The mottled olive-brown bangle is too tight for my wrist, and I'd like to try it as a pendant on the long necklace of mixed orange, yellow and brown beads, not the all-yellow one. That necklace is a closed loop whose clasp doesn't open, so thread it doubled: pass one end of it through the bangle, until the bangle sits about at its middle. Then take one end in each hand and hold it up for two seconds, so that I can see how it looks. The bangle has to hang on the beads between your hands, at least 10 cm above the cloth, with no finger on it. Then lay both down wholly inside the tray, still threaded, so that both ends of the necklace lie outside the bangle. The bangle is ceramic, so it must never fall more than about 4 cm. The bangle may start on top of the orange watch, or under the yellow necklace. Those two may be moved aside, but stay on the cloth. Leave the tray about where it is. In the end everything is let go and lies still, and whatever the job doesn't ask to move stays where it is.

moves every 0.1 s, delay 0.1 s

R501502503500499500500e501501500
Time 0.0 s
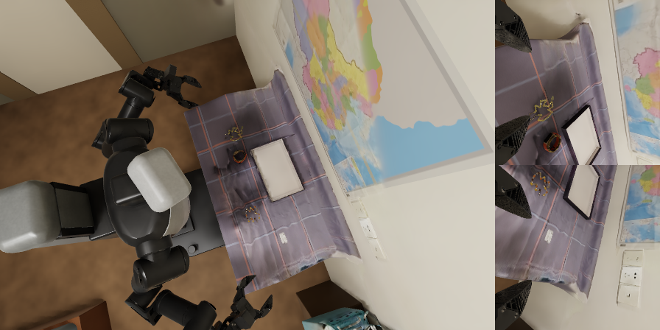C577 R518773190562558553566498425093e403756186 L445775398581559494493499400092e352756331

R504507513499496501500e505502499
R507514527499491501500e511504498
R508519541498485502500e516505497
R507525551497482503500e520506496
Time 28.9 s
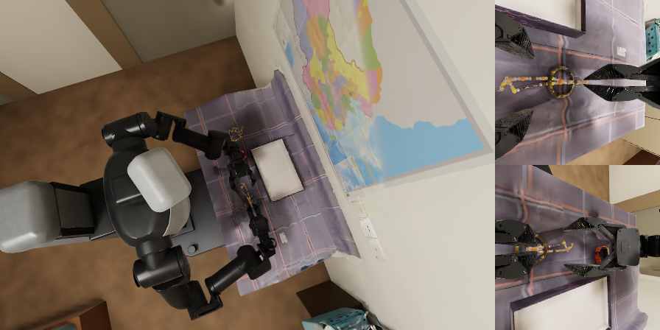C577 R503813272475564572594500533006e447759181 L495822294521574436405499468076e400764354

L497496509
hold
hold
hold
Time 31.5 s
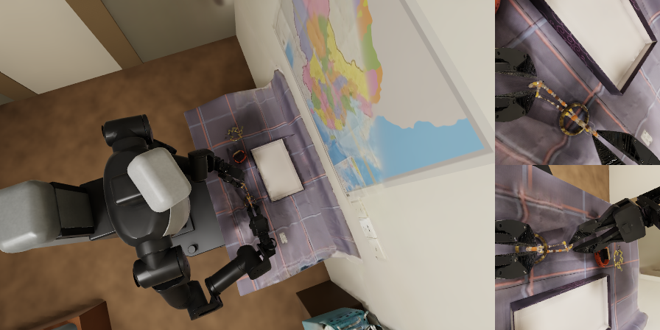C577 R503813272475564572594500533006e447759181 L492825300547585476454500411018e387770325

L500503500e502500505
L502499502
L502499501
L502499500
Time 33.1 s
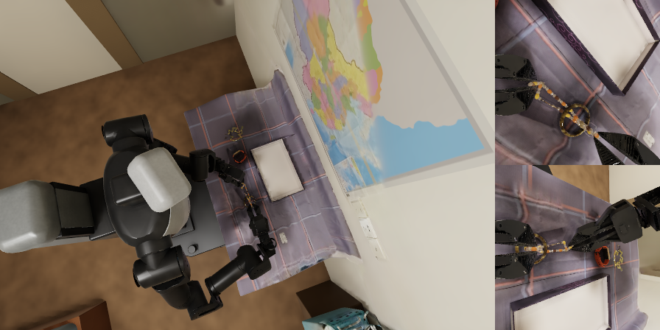C577 R503813272475564572595500533006e447759181 L492826300547585476455500411006e388770326

L502490500
L502490500
L502491500
L501494500
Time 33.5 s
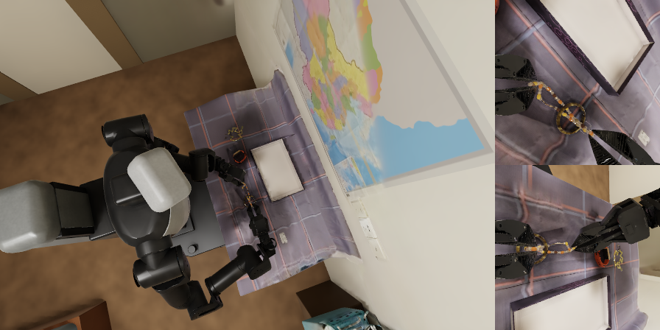C577 R503813272475564572595500533006e447759181 L493822300547585476455500411006e389770327

L501497500
hold
hold
hold
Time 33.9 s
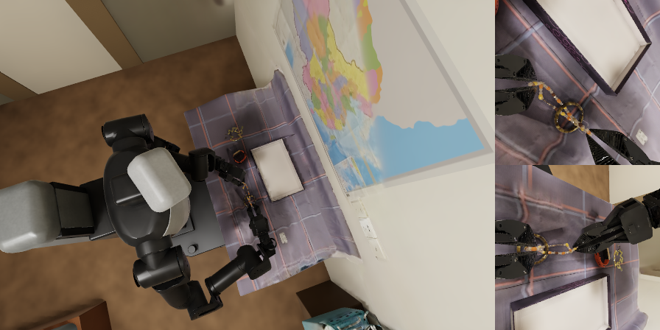C577 R503813272475564572595500533006e447759181 L493821300547585476455500411006e390770327

hold
hold
hold
hold
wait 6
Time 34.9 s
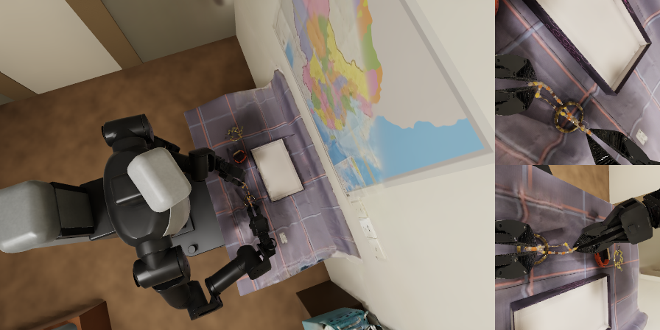C577 R503813272475564572595500533006e447759181 L493821300547585476454500411006e390770327

hold
hold
hold
hold
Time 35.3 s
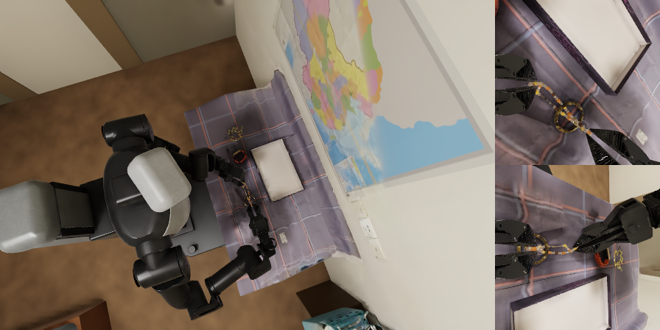C577 R503813272475564572595500533006e447759181 L493821300547585476454500411006e390770327

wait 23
R500500499 L500498499499506499495
R500501499 L501496498497513498495
R500501498 L502495500497517496495
R500501498 L503495502497517496495
R500501497 L501495502497518496495
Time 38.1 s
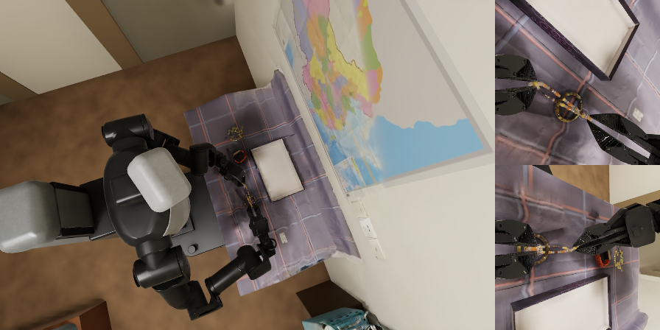C577 R503813272475564572594500533006e447758180 L493819297544581463438498422006e390769337

R500501497 L502495503497518496495
R500501497 L501496503497518497495
R500501498 L502496503497517497495
R500500498 L503496503497517496495
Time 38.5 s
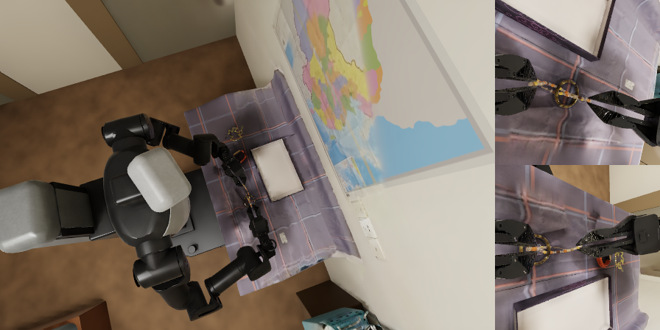C577 R503813271475564572594500533006e447758180 L493816296536576447419497441006e391766348

R500499498 L502496503496518496495
R500498498 L502496503497516497495
R500497498 L503495504498514497495
R500493497 L503491500498508498495
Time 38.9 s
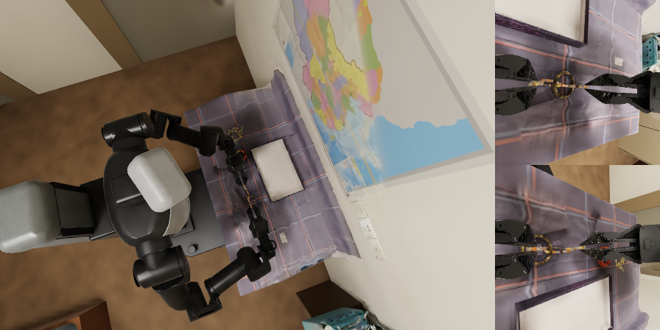C577 R503813270475564572595500533006e447758179 L493814295525571435407499463006e394764356

R500490497 L503489500
R500487497 L502486498
R500485498 L502484497
R501484498 L502484497
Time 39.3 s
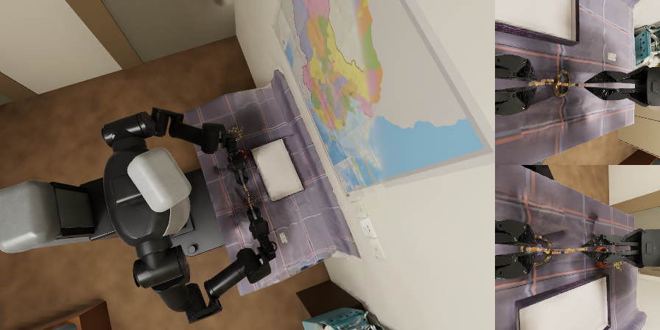C577 R503809269475564572595501533006e446757178 L494809295523571433405500467006e397763358

R501484498 L502484497
R502485498 L502485497
R502485499 L503485498
R503485501 L504485499
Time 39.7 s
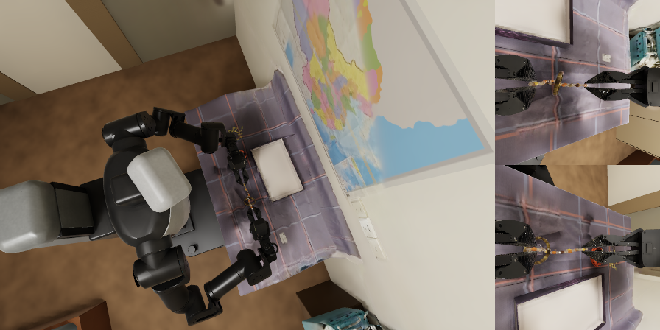C577 R504804268475564572595501533006e447756177 L494804295523571433406500467006e399763358

R504484502 L504484500
R506484503 L505485501500499500495
R507484504501501499495 L506485502500498499495
R507484505501503499495 L506485503499497499495
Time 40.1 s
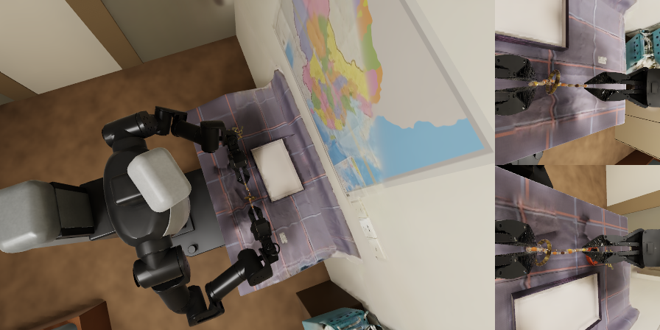C577 R505798268475564572595501532006e448756177 L496798295523571433406499466006e401762359

R506485506500503499495 L506486504499496499495
R507486508500502499495 L508487506499496499495
R508487509501502499495 L508487506499497499495
R508487509501502499495 L508488507499497499495
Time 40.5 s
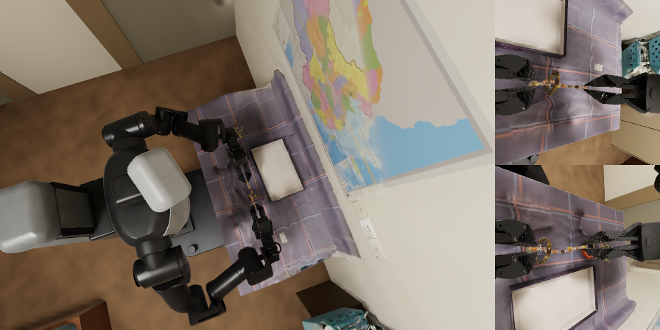C577 R508793270478564573596501528006e450756177 L498793297527570434408500462006e402762359

R508487509500502500495e509499502 L508487507498496499495
R508487509500502499495 L507487507498496499495
R507487509500502499495 L507488507499497499495
R507488509500502499495 L507489506499497499495
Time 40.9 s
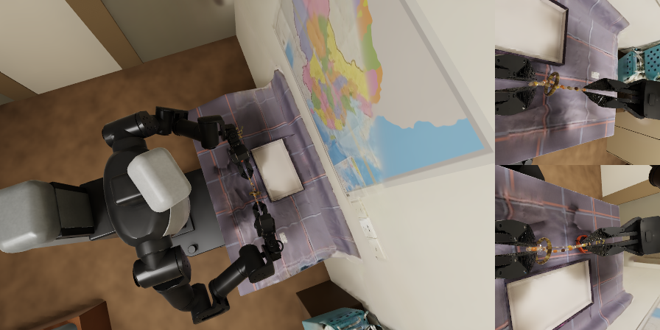C577 R511789273480564574597501525006e453756179 L501789300531569434410500457006e403762359

R508488510501502499495 L508488507499497499495
R508488509501502499495 L508488507499497500495
R507488509500503500495 L508488507499496499495
R508487510 L508487507499496499495
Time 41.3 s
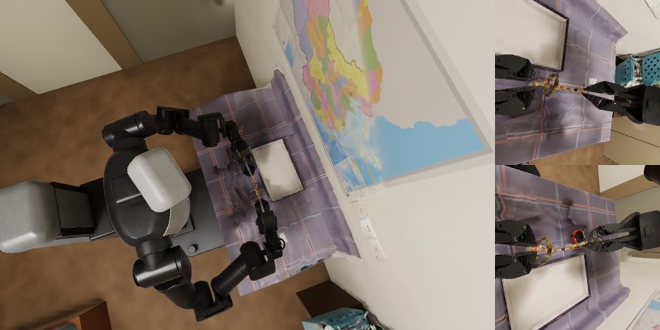C577 R513785276483564575598501521006e456756181 L504785303534568435411500454006e405761359

R508486510500502499495 L508488508499496499495
R508487509 L509488508499497499495
R507488509501502499495 L508489507499497499495
R507488509 L508489507499497499495
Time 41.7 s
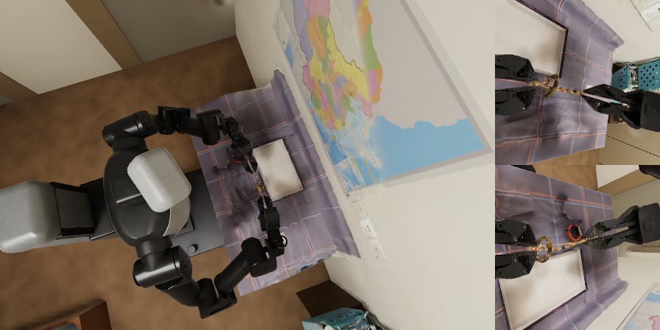C577 R516781279485565575598501519006e459756183 L506781306537567436414500450006e407761360

R507488509500502499495 L507488507498497499495
R507487510500503499495 L507488507498496499495
R507487510 L508488508499496499495
R507487510501502499495 L508488507499497499495
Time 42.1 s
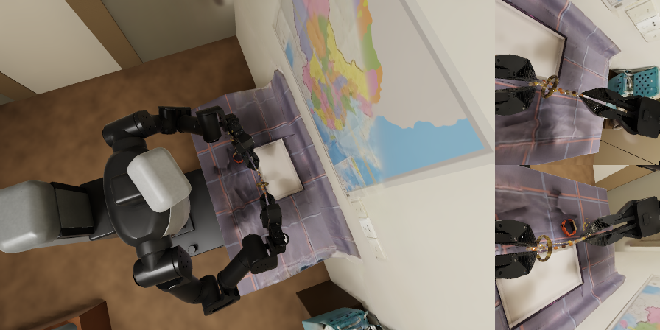C577 R519776283489564576599501514006e463756186 L509776309541566437416500445006e409761360

R508488509 L508488507499497499495
R506489508500502500495 L507489507499497500495
R507490507 L506490506499497500495
R503493505 L505494504
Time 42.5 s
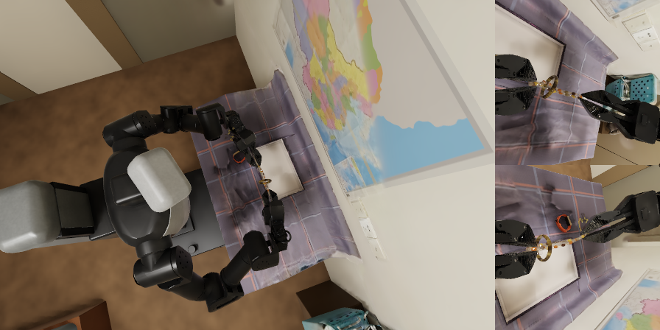C577 R522772285491564576599501511006e466756189 L512772312544565438419499442006e411760360

R501496503 L502497501
hold
hold
hold
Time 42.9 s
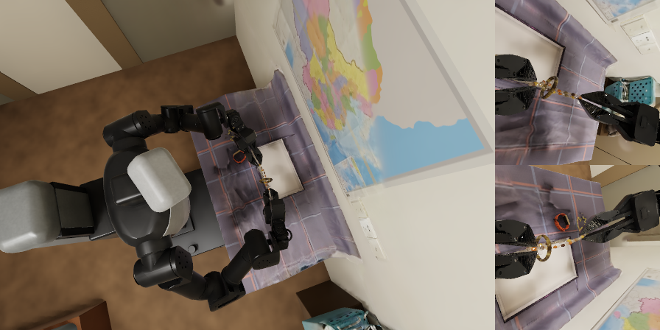C577 R522771286491564576599500511006e467756190 L512771312545565438419499441006e412760360

hold
hold
hold
hold
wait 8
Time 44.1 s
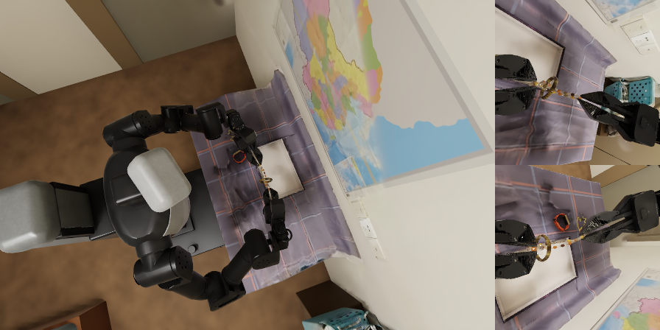C577 R522771286491564576599500511006e468756190 L512771312545564438419499441006e412760360

hold
hold
hold
hold
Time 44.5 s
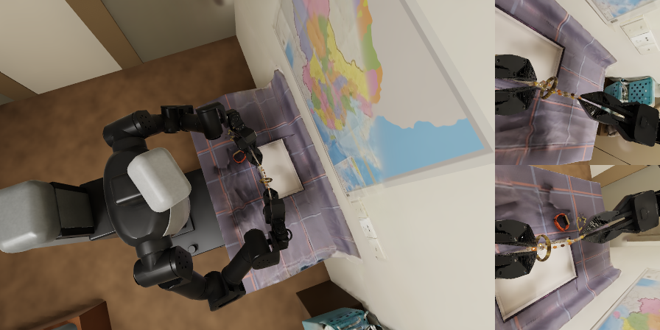C577 R522771286491564576599500511006e468756190 L512771312545564438419499441006e412760360

hold
hold
hold
hold
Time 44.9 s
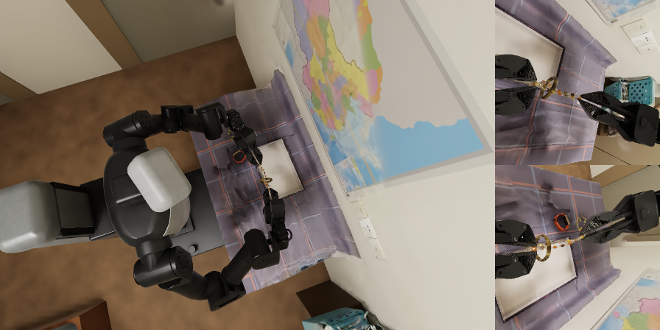C577 R522771286491564576599500511006e468756190 L512771312545564438419499441006e412760360

hold
hold
hold
hold
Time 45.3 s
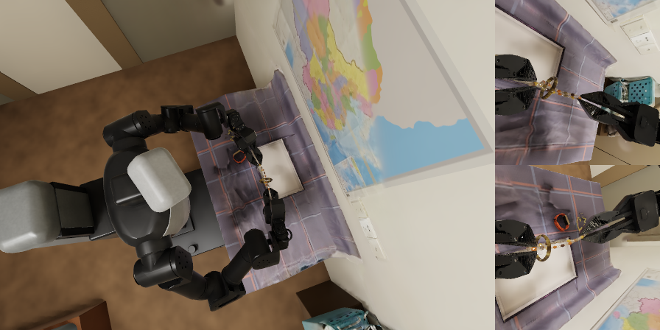C577 R522771286491564576599500511006e468756190 L512771312545564438419499441006e412760360

hold
R503504501 L502504502
R505508503 L505508503
R507512504 L506512505
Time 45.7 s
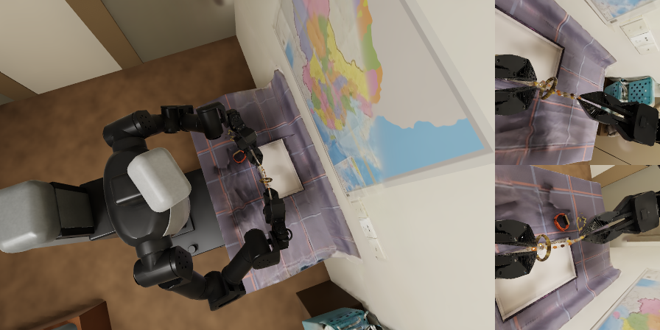C577 R523772287491564576599500512006e468756190 L513772313545564438419500441006e412760360

R508513505 L507514505
R509513505 L507514506
R508512505 L507514506
R508512505 L507514506
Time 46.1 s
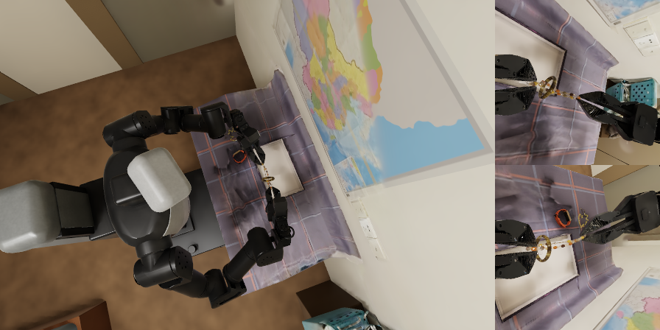C577 R526776289491564576599500512006e468756192 L516776315545564438419500441006e412760359

R508513505 L507514506
R509513505 L507514506
R508513505 L506514506
R508512505 L506514506
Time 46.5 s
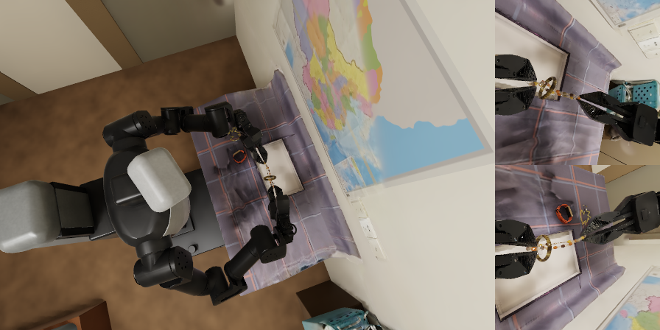C577 R529781291491564576599500512006e469757194 L519781317545564438419500441006e412761358

R508513505 L507514506
R508513505 L507514506
R508513505 L507513506
R508512505 L508513506
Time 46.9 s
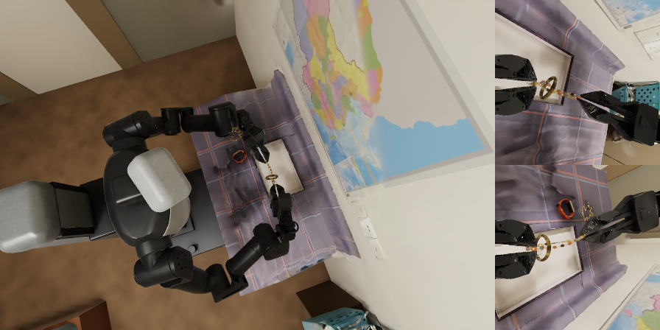C577 R531786293491564576599500512006e470757197 L521786319545564438419499441006e412761358

R509513505 L508513506
R509513505 L508513506
R508512504 L508512506
R508512504 L507512506
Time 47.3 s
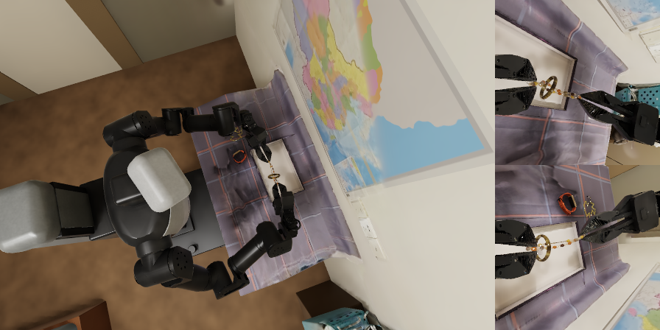C577 R535790295491564576599500512006e471757199 L524791321545564438419499441006e413761357

R508513505 L507512506
R507514505 L507513506
R506513505 L507513506
R505514504 L505514505
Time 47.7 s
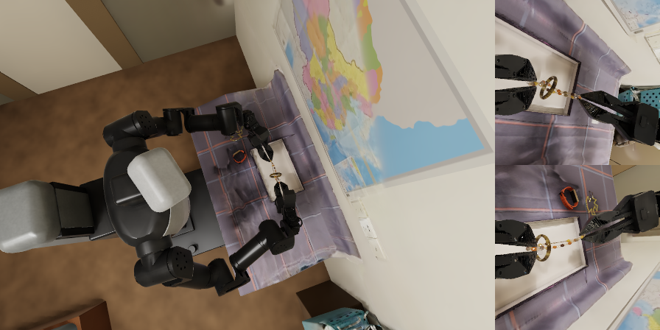C577 R537795297491564576599500512006e472757202 L527795323545564438419500441006e414761357

R503515504 L503514505
R501515504 L500515505
R499515504 L499515505
R498511507 L496512508
